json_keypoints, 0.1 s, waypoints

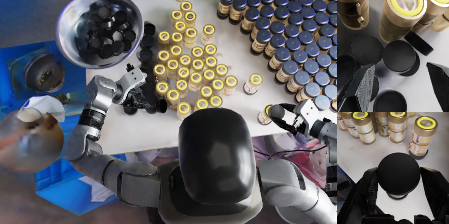R 200 -242 102, 59 64 -49, 72 -69 -3, 45. L 283 143 57, 7 -64 -77, -89 -38 23, 56. Camera -40 78 949, 29 -1 -96, -5 -100 -1
{"right": {"points": [129.1, -319.4, 160.4, 176.9, -220.1, 102.9, 223.7, -264.8, 101.2]}, "left": {"points": [274.5, 219.3, 149.1, 249.5, 128.1, 66.0, 317.3, 157.3, 48.2]}}

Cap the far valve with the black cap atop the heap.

{"right": {"points": [135.2, -311.4, 155.0, 187.0, -216.5, 96.6, 225.1, -253.0, 95.0]}, "left": {"points": [272.1, 216.0, 121.2, 245.6, 126.4, 37.0, 312.7, 155.8, 18.5]}}
